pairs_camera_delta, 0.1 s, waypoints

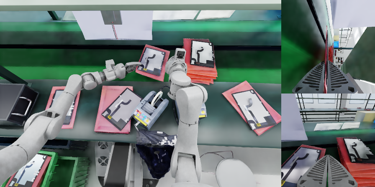R 197 -204 756, 17 -53 83, 98 14 -11, 0. L -8 -191 865, 87 -35 35, 14 -50 -85, 6. Camera 770, -3 -44 -90

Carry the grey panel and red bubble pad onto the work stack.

R: position x=+2 y=+0 z=-1 rotation rx=+0.1 ry=-0.1 rz=+0.5 | L: position x=-30 y=+1 z=-4 rotation rx=-1.0 ry=-0.5 rz=-0.9 grip=-6
